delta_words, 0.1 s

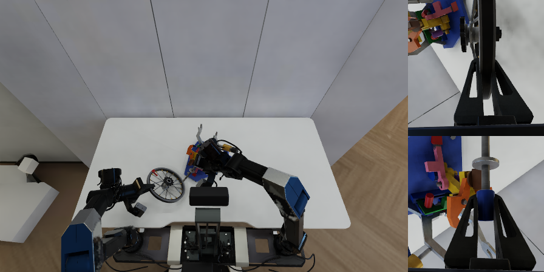R -33 780 397, -55 75 38, -79 -61 8, 17. L -227 847 326, 67 62 42, -53 79 -31, 12. Camera 951, -1 82 57, 100 1 0

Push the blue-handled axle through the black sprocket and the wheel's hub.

R left 28 up 7 tipaway 5 ccw 4 close 17 L right 0 tipaway 0 close 12
